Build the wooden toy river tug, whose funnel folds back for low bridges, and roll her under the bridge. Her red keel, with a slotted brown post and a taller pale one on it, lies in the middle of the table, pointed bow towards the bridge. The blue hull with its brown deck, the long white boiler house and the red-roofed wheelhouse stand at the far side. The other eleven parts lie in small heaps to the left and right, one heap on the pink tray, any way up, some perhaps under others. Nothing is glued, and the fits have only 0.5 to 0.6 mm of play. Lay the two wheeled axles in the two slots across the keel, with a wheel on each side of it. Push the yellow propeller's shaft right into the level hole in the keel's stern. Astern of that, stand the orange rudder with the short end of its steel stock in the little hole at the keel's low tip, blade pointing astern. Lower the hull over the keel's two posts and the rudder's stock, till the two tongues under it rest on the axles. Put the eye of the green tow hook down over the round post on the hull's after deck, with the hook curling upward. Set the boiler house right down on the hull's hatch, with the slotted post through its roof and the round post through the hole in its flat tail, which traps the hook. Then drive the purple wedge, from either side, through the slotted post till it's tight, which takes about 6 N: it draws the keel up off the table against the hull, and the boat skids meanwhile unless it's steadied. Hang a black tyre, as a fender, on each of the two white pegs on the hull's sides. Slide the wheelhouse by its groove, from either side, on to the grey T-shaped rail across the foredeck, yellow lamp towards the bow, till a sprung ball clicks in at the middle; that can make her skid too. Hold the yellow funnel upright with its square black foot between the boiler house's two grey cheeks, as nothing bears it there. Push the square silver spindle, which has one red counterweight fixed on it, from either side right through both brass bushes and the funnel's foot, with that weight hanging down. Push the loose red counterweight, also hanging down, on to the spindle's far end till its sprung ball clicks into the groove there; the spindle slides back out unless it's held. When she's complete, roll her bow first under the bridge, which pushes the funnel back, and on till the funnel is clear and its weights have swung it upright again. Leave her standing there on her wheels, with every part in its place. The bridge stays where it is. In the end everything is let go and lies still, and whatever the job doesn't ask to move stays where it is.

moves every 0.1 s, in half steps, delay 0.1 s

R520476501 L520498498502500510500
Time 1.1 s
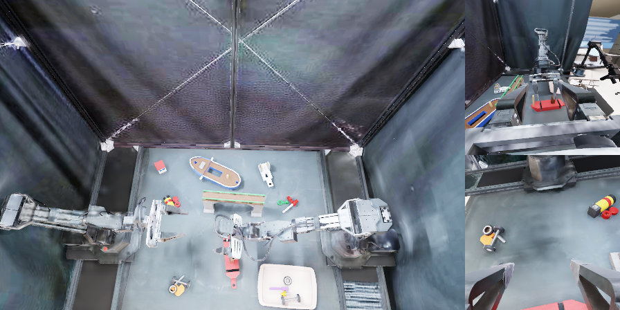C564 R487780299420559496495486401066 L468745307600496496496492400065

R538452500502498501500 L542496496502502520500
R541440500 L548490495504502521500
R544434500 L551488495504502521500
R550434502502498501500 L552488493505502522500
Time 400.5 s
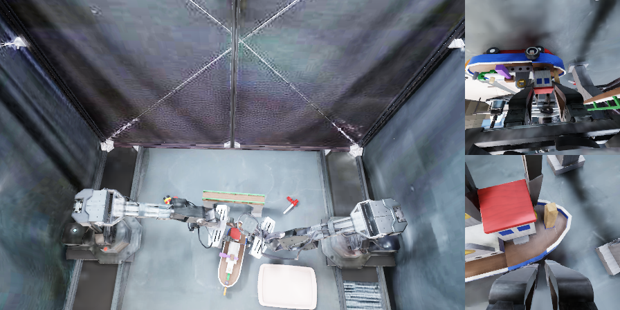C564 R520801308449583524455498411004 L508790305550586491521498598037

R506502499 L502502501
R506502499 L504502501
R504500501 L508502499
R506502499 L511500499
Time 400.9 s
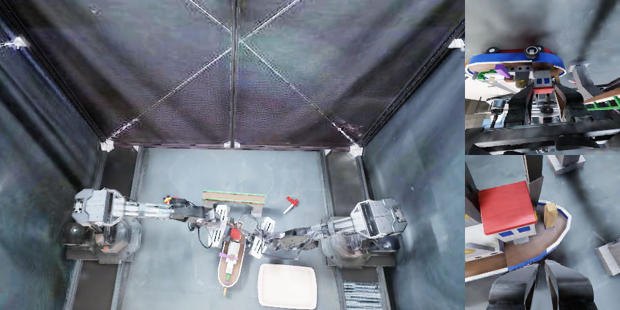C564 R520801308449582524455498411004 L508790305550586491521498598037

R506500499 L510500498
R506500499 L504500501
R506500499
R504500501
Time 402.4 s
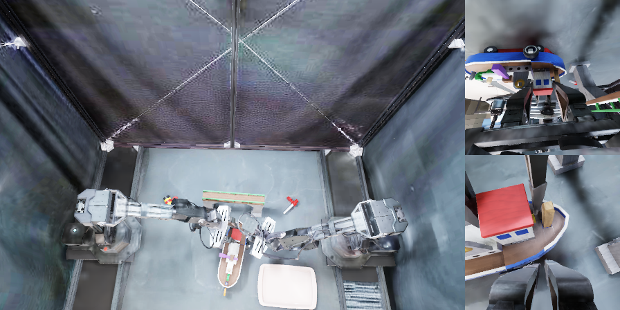C564 R521801308449582524455498411004 L509791305550586491521499598043

L502494501
L502494501
R501492498 L499488502
R505486497 L495482503
R511472493 L489470504
R515464491 L485460506
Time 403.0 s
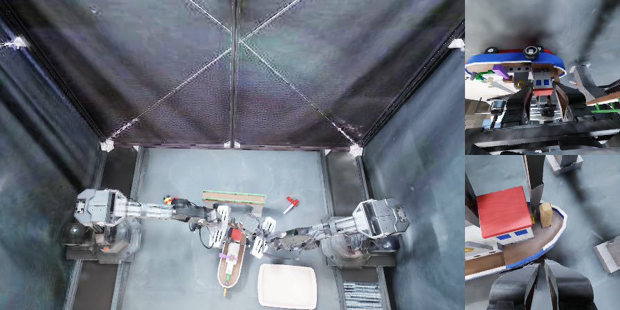C564 R521799308449582524454497411004 L508791305549587491521499598043

R516456487 L481456508
R517452483 L478458508
R510468485 L484470510
R502484488 L490484510
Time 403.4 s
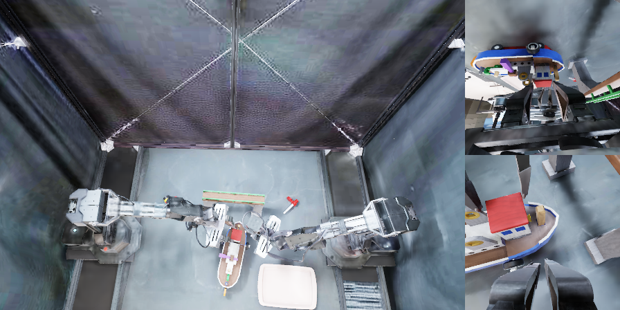C564 R525792308449583525453498412004 L506784305550586490522498598043

R496494492 L494492508
R495494493 L495494509
R495494493 L495494509
R493496492 L495494509
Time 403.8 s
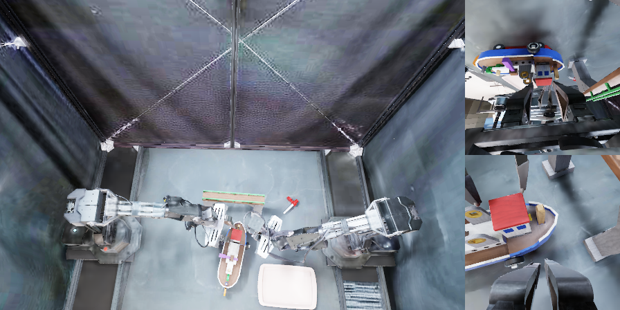C564 R525792307449583524453498412004 L505783304550586490522498597043

R493494492 L495496509
R494494495 L498498506
R496496499
hold
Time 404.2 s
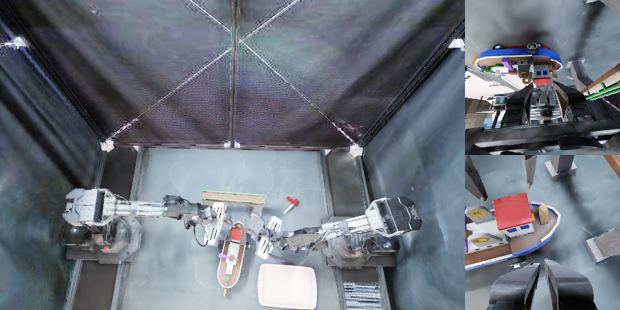C564 R525791307449583524454498411004 L505783305550586491521498598043

hold
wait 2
R515478510493510505500
R529452518488518511500
R528456523490516510500
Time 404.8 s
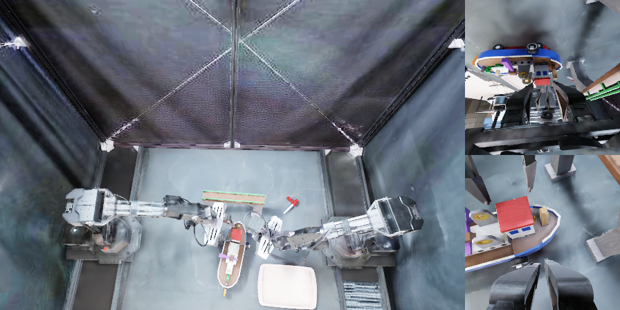C564 R525788306447582523453494412004 L505783306550586491521498598043

R539460534487522510500 L520472504506504492500
R550454543483528512500 L543444507513510484500
R557448551480534515500 L562430509521516481500
R558454555479538514500 L571430508525522482500
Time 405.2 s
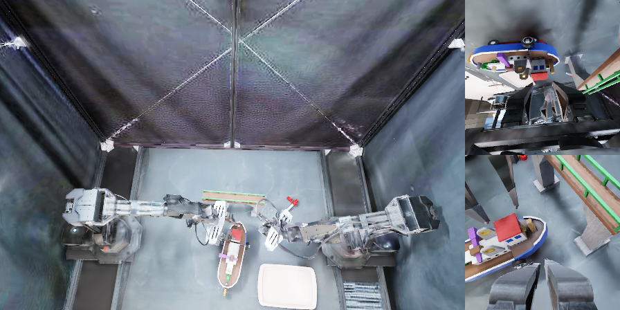C564 R531777311442578523443481420004 L508778307554584493523493597043

R559466558477538512533 L571452508531524487500
R558472562478538511533 L567470506535526492500
R558484565481540508520 L566482504537526496500
R557490564482540506500 L564486503538526497500
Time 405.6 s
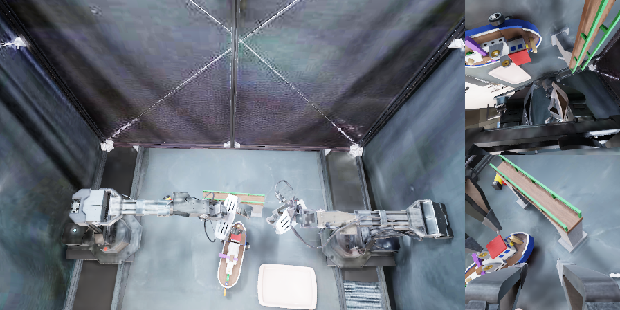C564 R540767322440576526429466438035 L519770311559580501533474591043

R557500564481540505500 L562492503538526500500
R557504564479542504500 L560496502538526500500
R557512564480542502500 L559500504540526501500
R556518561482542501500 L559500504540524501500
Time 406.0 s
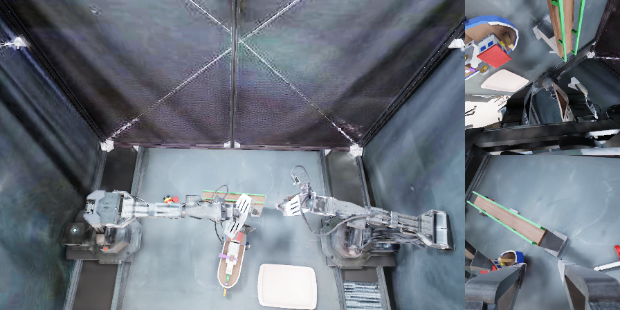C564 R549764333443575532420455461036 L528769314560579511544456578043

R559524558480540499500 L556504504539524503500
R560528553478540498500 L554504503540524504500
R559534551477542497500 L554506503540522504500
R558538547477540497500 L552506503540522504500
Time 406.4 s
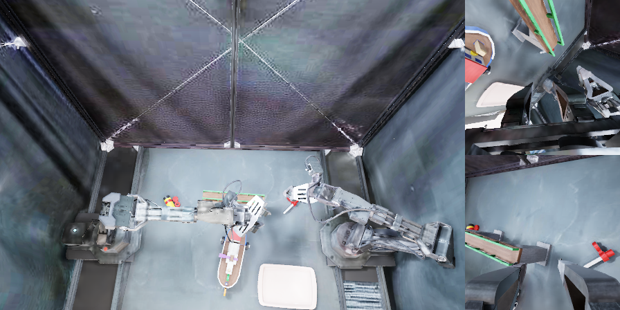C564 R559765343449578537414450487036 L537770317559577522553442561043

R556544542475540496500 L550508502542522506500
R557548538473540496500 L549508503543522507500
R553556530471536495500 L546508501543520507500
R551558526468536495500 L546508501542520506500
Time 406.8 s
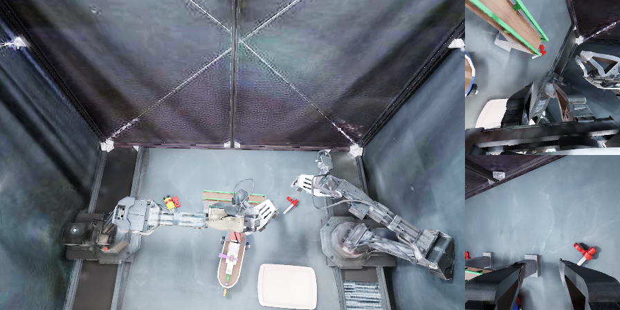C564 R567768350457582538414450511036 L543773320559574533560433544043

R546562519467534496500 L542510498543520507500
R543566514464532497500 L541512500542518508500
R539568506463530495500 L540512499544518510500
R536570500460528496500 L537514496544518510500
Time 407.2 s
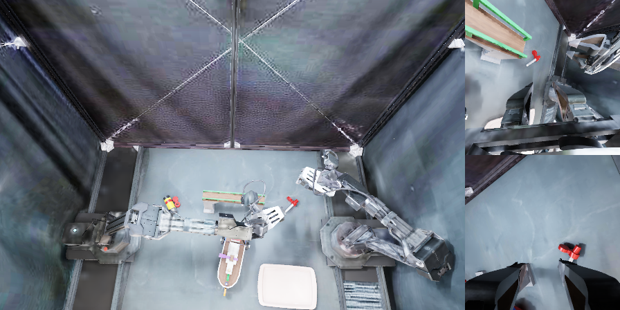C564 R575777355465589530420455539036 L550777323558568546568429520043

R526570493458526497500 L534516496542518511500
R523570490457526499500 L531520494544516512500
R515570484457524499500 L526528493543516514500
R514570480454522499500 L523534490541516516500
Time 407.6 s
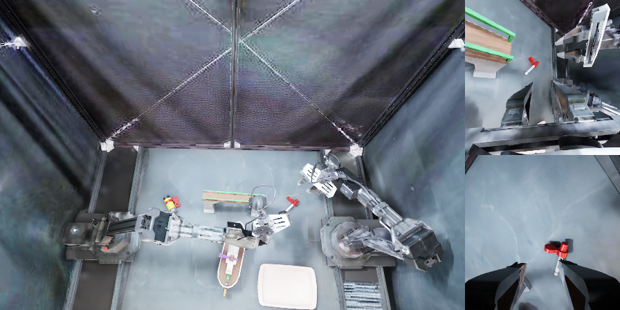C564 R578787355468594514427466560036 L555783325556560557574433498043

R509562479459518500500 L517538488534514515500
R507550482466514501500 L509536489526510513500
R503538484474510500500 L507528488520510511500
R503530487480508499500 L507518488517508508500
